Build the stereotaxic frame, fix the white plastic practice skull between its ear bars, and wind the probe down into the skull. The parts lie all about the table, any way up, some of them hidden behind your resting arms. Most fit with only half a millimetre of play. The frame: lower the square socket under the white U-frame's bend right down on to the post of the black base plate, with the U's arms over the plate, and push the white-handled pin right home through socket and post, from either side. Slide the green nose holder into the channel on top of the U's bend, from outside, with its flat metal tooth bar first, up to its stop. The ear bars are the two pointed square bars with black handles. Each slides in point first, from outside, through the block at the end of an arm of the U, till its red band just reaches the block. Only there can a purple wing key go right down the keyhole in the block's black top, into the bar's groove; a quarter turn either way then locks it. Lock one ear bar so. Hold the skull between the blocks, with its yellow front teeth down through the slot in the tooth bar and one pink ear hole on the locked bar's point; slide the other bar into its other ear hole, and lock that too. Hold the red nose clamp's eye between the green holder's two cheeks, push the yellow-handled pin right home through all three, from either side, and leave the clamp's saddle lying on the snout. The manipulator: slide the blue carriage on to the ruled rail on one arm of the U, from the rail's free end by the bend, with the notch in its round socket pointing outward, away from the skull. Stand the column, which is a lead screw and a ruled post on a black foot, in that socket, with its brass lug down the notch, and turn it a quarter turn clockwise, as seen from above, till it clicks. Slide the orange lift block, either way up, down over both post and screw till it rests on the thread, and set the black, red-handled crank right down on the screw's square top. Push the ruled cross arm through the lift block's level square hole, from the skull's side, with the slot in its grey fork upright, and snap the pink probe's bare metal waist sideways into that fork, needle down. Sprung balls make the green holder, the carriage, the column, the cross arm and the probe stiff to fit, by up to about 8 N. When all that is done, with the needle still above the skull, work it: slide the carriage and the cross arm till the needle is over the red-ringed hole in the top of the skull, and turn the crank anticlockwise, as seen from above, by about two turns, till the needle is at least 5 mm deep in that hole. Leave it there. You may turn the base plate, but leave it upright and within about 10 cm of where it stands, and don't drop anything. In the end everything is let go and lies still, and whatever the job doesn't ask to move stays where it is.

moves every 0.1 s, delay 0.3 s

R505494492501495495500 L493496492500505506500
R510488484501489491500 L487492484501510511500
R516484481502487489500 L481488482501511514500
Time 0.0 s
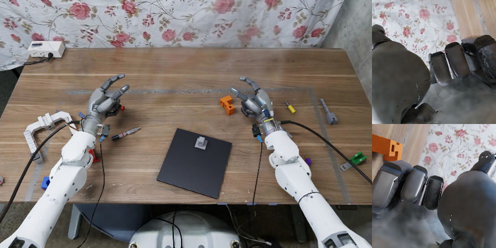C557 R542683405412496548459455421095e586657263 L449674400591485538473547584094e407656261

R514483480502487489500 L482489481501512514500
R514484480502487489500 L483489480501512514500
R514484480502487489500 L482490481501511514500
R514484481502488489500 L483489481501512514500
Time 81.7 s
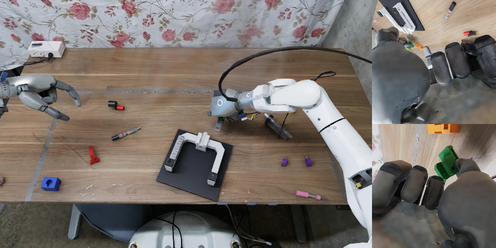C557 R528697387516586549592505461023e595635290 L417654360558573464514535593056e376620261

R489503500
R490502499
R493502499500499500490
R495501497
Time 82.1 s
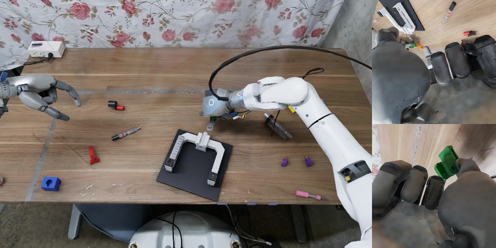C557 R523698388514586549593505464023e591635293 L417654360558573464514535593056e376620261

R496500495
R497500493
R498500493
R499500496
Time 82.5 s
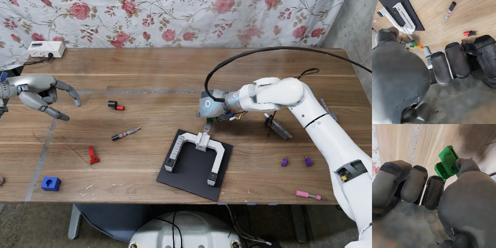C557 R520699387514586549593505465023e590635293 L417654360558573464514535593056e376620261

hold
hold
hold
hold
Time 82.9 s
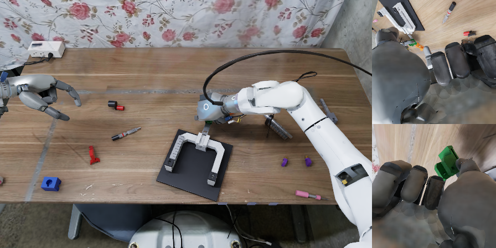C557 R520699385514586549593505465023e591636292 L417654360558573464514535593056e376620261

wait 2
R500499499
R500499498501501500490
R499499497
R499500496
R499500498
R500500499
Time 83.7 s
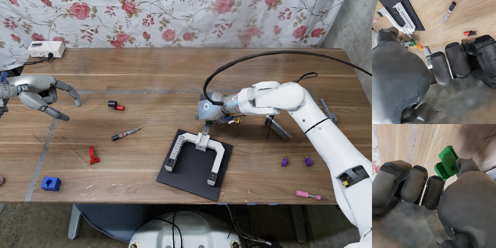C557 R520699384515586549593505464023e591637291 L417654360558573464514535593056e376620261

R499500498
R499500497
R499500498
R499500498
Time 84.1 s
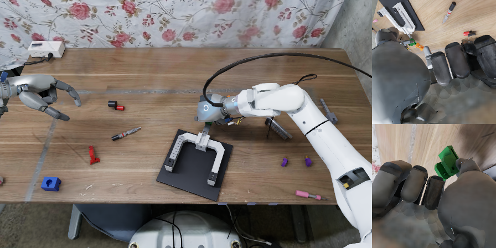C557 R519699383514586549593505464023e592637290 L417654360558573464514535593056e376620261

hold
hold
hold
hold
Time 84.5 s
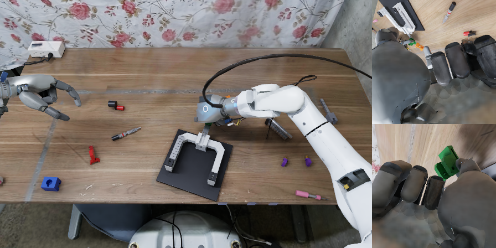C557 R519699383514586549593505464023e592638290 L417654360558573464514535593056e376620261

R499500497
R497500494
R496500492
R496499491
R497499492
R496500492
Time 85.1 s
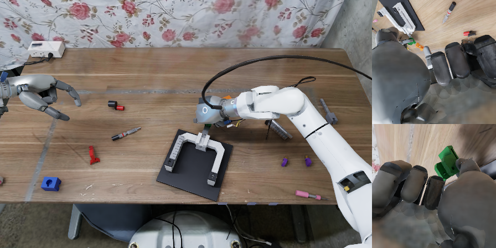C557 R518699381514586549593505464023e592638289 L417654360558573464514535593056e376620261

R496500492
R496500491
R497500492
R497500492
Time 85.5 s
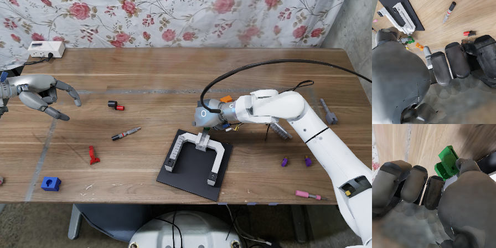C557 R517699377514586549593505464023e593640287 L417654360558573464514535593056e376620261

R497500492
R496500493
R497500495
R498500497
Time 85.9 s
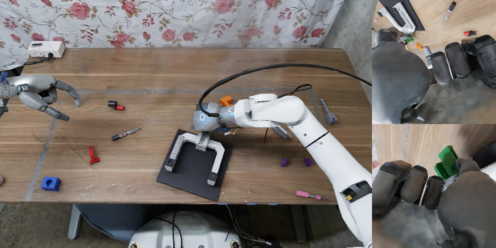C557 R516699374515586549593505464023e594641285 L417654360558573464514535593056e376620261

R499500498
R499500498
R499500498
R499500498
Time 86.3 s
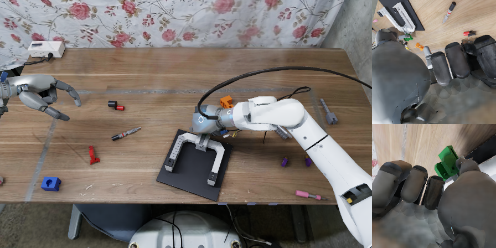C557 R515699373514586549593505464023e594641284 L417654360558573464514535593056e376620261

R499500497
R499500497
R499500497
R499500498
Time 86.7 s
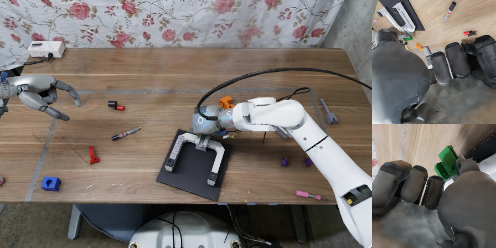C557 R515699372515586549593505463023e594641283 L417654360558573464514535593056e376620261

hold
hold
hold
R498500498
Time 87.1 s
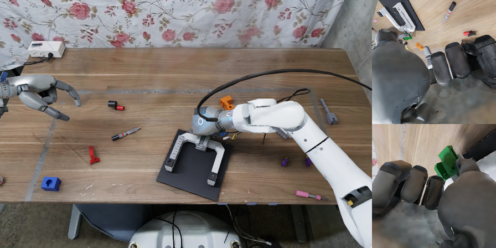C557 R515699371514586549593505464023e595642282 L417654360558573464514535593056e376620261

R498500495
R497500493
R497500493
R497500494
R497500494
R497500494
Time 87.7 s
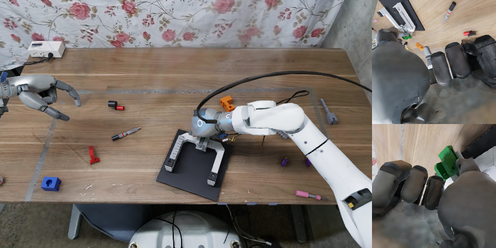C557 R514699369515586549593505464023e595642281 L417654360558573464514535593056e376620261

R497500493
R497500493
R497500493
R497500493
